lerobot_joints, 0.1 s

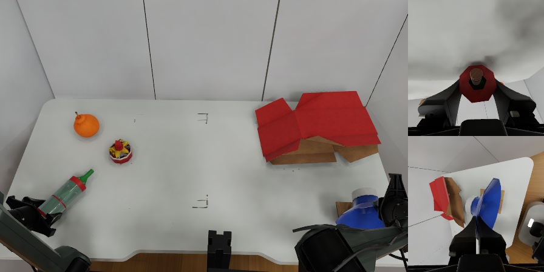R joints -69 53 -29 41 60 6, 180 -411 187, 60 -2 -80, -80 2 -60, 2. L joints 70 111 -34 -69 45 -14, 225 462 32, 60 -29 -74, 55 82 13, 56. Camera -235 9 980, 62 1 -79, 2 -100 0
{"right_j1.pos": -68.5, "right_j2.pos": 52.7, "right_j3.pos": -29.0, "right_j4.pos": 41.2, "right_j5.pos": 59.9, "right_j6.pos": 5.9, "right_grip.pos": 2, "left_j1.pos": 69.7, "left_j2.pos": 111.3, "left_j3.pos": -34.4, "left_j4.pos": -68.7, "left_j5.pos": 45.4, "left_j6.pos": -14.2, "left_grip.pos": 56}

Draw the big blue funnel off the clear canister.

{"right_j1.pos": -77.8, "right_j2.pos": 54.7, "right_j3.pos": -29.9, "right_j4.pos": 42.5, "right_j5.pos": 61.3, "right_j6.pos": 3.1, "right_grip.pos": 0, "left_j1.pos": 70.4, "left_j2.pos": 111.3, "left_j3.pos": -34.1, "left_j4.pos": -69.0, "left_j5.pos": 45.4, "left_j6.pos": -14.0, "left_grip.pos": 15}
